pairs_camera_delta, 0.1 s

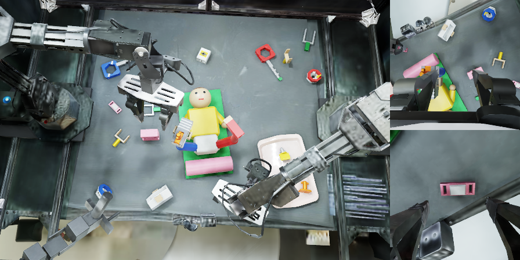R 109 218 839, -1 27 96, 82 55 -14, 65. L -105 -19 713, -1 62 78, -91 -33 25, 56. Camera 909, 1 -28 -96

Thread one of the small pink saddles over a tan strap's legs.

R: position x=+3 y=+4 z=+13 rotation rx=+0.2 ry=+0.3 rz=-0.1 grip=-1 | L: position x=-24 y=+10 z=+30 rotation rx=+5.2 ry=+1.4 rz=+0.3 grip=-1
